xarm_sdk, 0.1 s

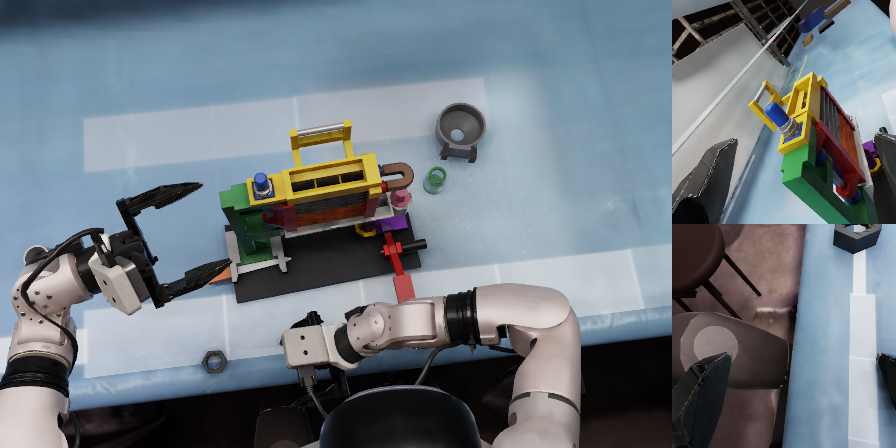R 147 91 19, -20 73 -66, 98 13 -16, 83. L 288 155 281, 31 -95 -6, -79 -22 -58, 83. Camera 86 37 952, 28 -3 -96, -10 -100 0
right.set_servo_cartesian([146.7, 91.3, 19.0, -166.4, -47.6, 87.2])
right.set_gripper_position(845)
left.set_servo_cartesian([287.6, 155.4, 281.1, -95.9, -54.4, -157.2])
left.set_gripper_position(840)

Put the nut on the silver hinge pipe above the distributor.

right.set_servo_cartesian([155.1, 122.2, 29.7, -171.8, -54.3, 87.7])
right.set_gripper_position(850)
left.set_servo_cartesian([287.6, 155.3, 280.9, -95.8, -54.4, -157.4])
left.set_gripper_position(849)
